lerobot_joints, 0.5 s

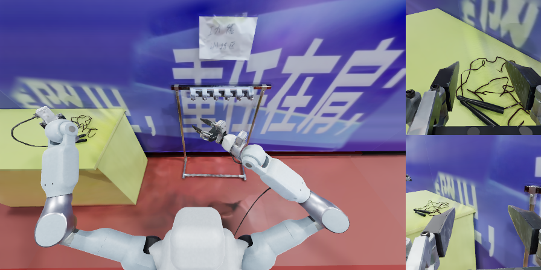R joints 82 33 -72 109 129 -18 5, 479 5 1040, 62 78 5, 78 -63 0, 60. L joints -100 -34 110 -58 -125 43 -52, 545 771 1015, 58 76 -30, 79 -61 -1, 50. Camera -51 -17 1550, 66 0 -75, -1 -100 0
{"right_j1.pos": 82.3, "right_j2.pos": 33.4, "right_j3.pos": -72.1, "right_j4.pos": 109.0, "right_j5.pos": 128.9, "right_j6.pos": -18.0, "right_j7.pos": 4.8, "right_grip.pos": 59, "left_j1.pos": -99.8, "left_j2.pos": -33.8, "left_j3.pos": 109.8, "left_j4.pos": -57.6, "left_j5.pos": -125.2, "left_j6.pos": 42.6, "left_j7.pos": -52.4, "left_grip.pos": 50}

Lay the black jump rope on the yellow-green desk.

{"done": true}
